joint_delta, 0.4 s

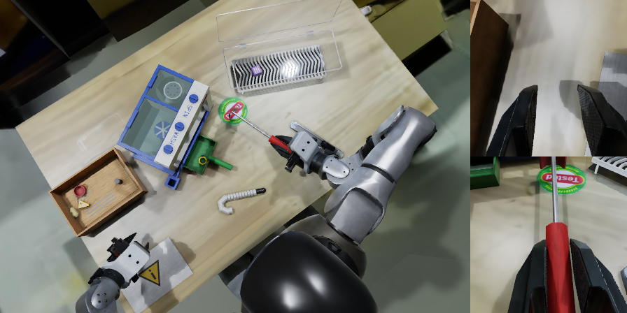R joints -11 -85 92 -27 40 -52 -54, 179 -203 35, 90 10 -43, 10 -99 -1, 17. L joints -40 82 -49 7 -27 -14 -54, 268 179 44, 20 -60 -77, -96 1 -26, 31. Camera 149 -13 835, 10 -12 -99, -76 -65 0

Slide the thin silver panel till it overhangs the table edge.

R502529503538517495506483 L500470541578461561405502
